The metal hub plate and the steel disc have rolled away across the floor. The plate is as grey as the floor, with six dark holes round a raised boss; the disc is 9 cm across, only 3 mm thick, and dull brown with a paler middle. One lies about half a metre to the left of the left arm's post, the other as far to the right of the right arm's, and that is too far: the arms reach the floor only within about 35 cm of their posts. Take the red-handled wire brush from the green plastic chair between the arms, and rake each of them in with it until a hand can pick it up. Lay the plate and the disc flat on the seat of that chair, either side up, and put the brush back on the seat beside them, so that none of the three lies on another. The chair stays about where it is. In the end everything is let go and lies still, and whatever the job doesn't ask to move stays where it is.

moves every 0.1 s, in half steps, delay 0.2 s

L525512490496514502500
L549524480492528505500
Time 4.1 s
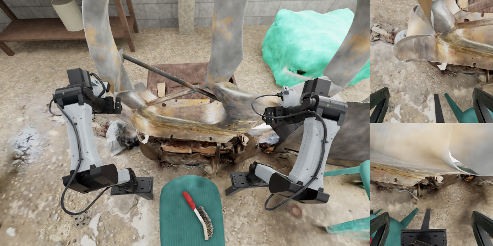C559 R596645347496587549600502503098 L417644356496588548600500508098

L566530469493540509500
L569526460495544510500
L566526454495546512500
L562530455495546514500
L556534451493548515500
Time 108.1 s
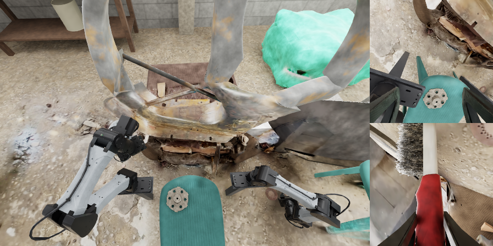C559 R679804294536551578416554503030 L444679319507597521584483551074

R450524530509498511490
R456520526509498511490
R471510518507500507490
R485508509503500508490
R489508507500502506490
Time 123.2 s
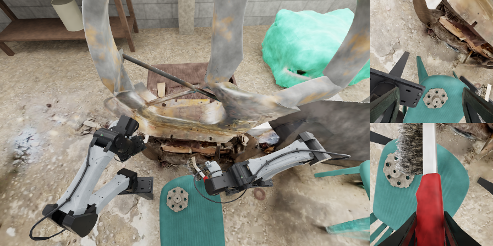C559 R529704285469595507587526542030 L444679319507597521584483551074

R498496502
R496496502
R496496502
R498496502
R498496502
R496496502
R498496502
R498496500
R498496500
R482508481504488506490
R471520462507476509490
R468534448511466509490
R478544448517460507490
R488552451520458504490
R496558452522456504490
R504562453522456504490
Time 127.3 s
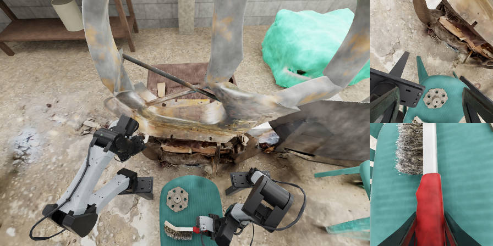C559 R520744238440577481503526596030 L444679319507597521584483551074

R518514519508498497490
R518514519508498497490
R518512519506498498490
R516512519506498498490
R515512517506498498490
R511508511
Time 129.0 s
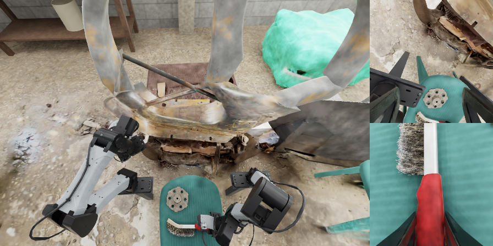C559 R523746240443581483501522598048 L444679319507597521584483551074

R500500500498500494500
R500502502500500494500
R500476500498500494506
R500450500498500496506
R497412492496500500513
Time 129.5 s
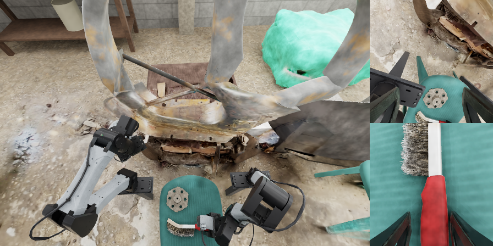C559 R523746240445582483502521598049 L444679319507597521584483551074

R492382479490498505511
R473392492488506505540
R454410508486514503535
R452430530492520499517
R459436537492518497500
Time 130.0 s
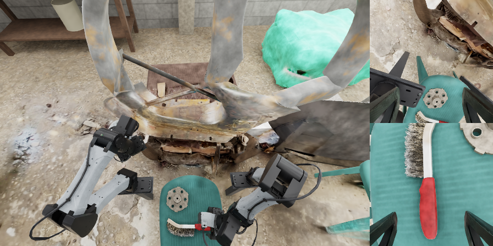C559 R524732245449585489506517598089 L444679319507597521584483551074

R461430533490516499500
R465428535490516499500
R471428537490516499500
R473428538490516499500
R479430540490516499500
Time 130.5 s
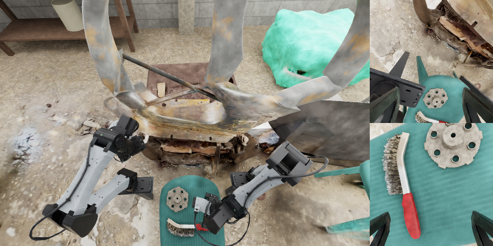C559 R519722259455589498524514596098 L444679319507597521584483551074

R483430540488516501500
R489430541488516501500
R493428543488516501500
R499428540490516501500
R501430540490514503500
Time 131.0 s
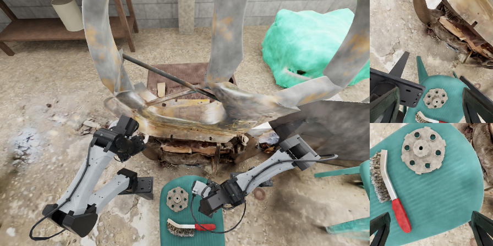C559 R520711275463593504542512590098 L444679319507597521584483551074

R505434542490516503500
R510436545490516503500
R512438547490518503500
R514440547490518505500
R516444547490520505500
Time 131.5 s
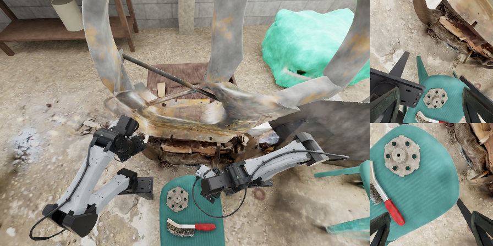C559 R526702287469595508555511583098 L444679319507597521584483551074

R520446549492520505500
R524448548492522505500
R526450548493522507500
R528454548495522506500
R530456548495524506500
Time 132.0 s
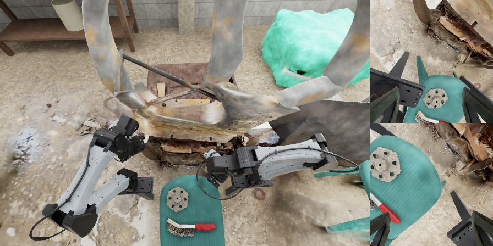C559 R536693302476596511572510569098 L444679319507597521584483551074

R534458547497524506500
R536460547497526506500
R540462547497528506500
R542464547499528508500
R546466544501530508500
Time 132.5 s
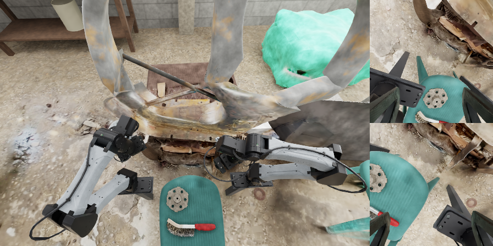C559 R547688312481597513585509551098 L444679319507597521584483551074

R550468542500532506500
R551470540500534506500
R551474540502534506500
R555476538504536506500
R559478537504536504500
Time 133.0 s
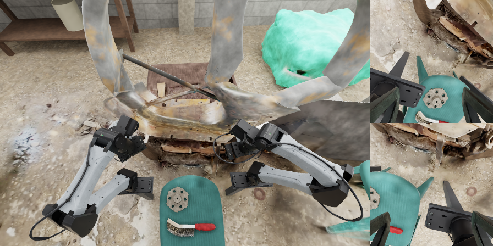C559 R562685322488598516597509523098 L444679319507598521584483551074

R561480533506536503500
R561480531506536503500
R562482527508536501500
R566484525508536499500
R568488520508536499500
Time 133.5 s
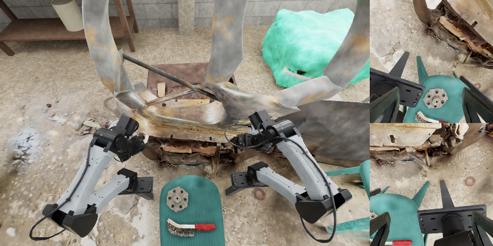C559 R580683328496598520598507484098 L444679319507598521584483551074

R572490516506536498500
R571492512506536498500
R573494510506536498500
R575500508504534498500
R577504508504534496500
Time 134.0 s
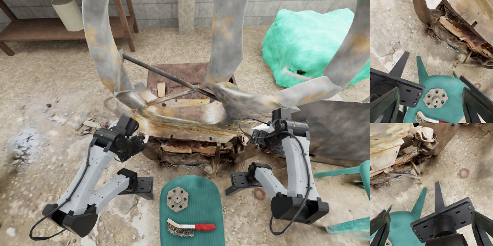C559 R598683328506598519587504450098 L444679319507598521584483551074

R575510504502530498500
R576514498502530498500
R574522492500530498500
R571528488500528500500
R569536482498526502500
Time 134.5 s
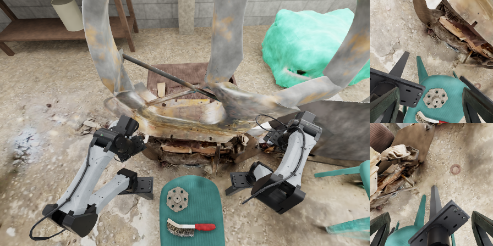C559 R615684326515598516567502426098 L444679319507598521584483551074

R567540482498524502500
R563544481498522502500
R561548481498520504500
R558552479498520504500
R556558479498518504500
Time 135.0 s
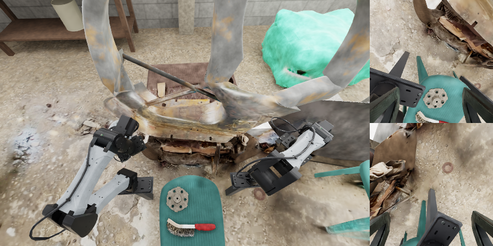C559 R631692320517598510549500413098 L444679319507598521584483551074

R551564480498516506500
R547566482498514506500
R539572485500512506500
R535576487500512506500
R529580488500510506500
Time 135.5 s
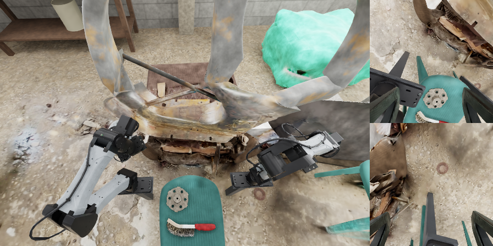C559 R643704315516599505535499406098 L444679319507598521584483551074

R525582490501510508500
R519578490501508508500
R513570493501506508500
R510558495500506506500
R504538498
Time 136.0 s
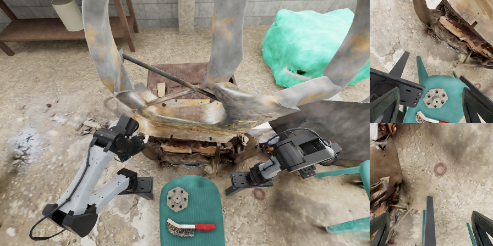C559 R649719311513599503527499404098 L444679319507598521584483551074

R502532500
R504530500502502502500
R504532498
R500530498502504502500
R500528500
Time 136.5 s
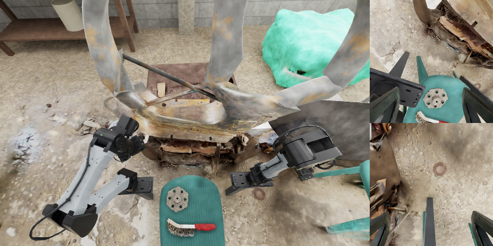C559 R651725310512599502524499403098 L444679319507598521584483551074

R500526502
R500526502502502504500
R500526502
R500520502
R502512504
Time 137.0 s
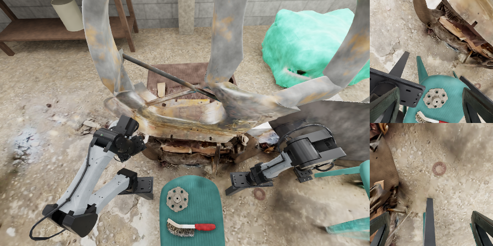C559 R652729309511599502523499403098 L444679319507598521584483551074

R500508506
R501508508
R501508508
R501508508
R497506506
R497504506
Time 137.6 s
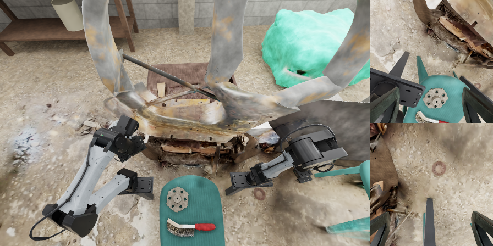C559 R652730309511599502522500403098 L444679319507598521584483551074

R496504504
hold
hold
hold
R507526493498504502500
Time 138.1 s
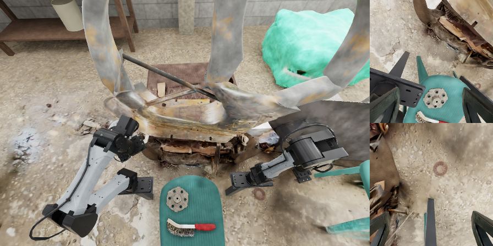C559 R652731309510599503522501403098 L444679319507598521584483551074

R515554485498508502500
R514574479498512506500
R512576473499514508500
R512576475499514508500
R518574478498512506500
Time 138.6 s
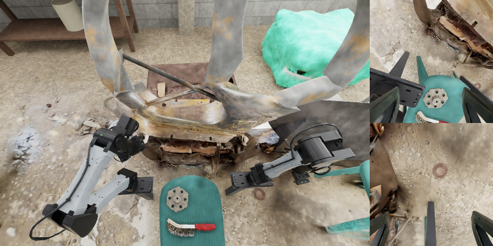C559 R655740307510599503519501402098 L444679319507598521584483551074

R524572480498512502500
R535568481500512500500
R537568481500512500500
R537570481500512500500
R535572481500512500500
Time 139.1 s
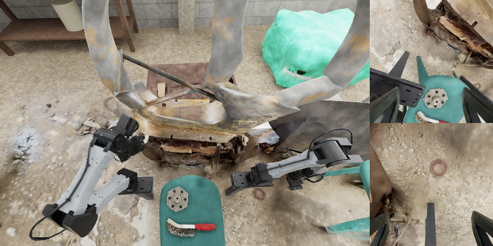C559 R655758303504600501512501401098 L444679319507598521584483551074

R533574483500512500500
R531574483500512498500
R529576484500510498500
R523576484498510500500
R521578484498510500500
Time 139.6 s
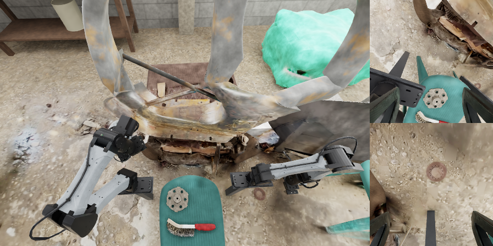C559 R659776299503600501506501400098 L444679319507598521584483551074

R517578483498510500500
R512578481500510500500
R508580481498510500500
R507580483498508500500
R503580486498508498500
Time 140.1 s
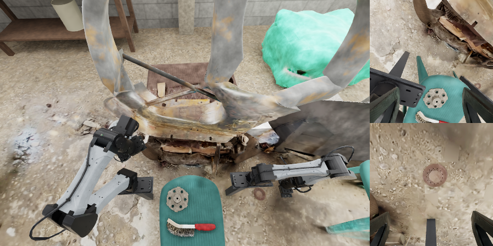C559 R659794296500600501501501400098 L444679319507598521584483551074

R501578484500508498500
R497580484498508500500
R495580484498508500500
R495580488498508498500
R493578487498508498500
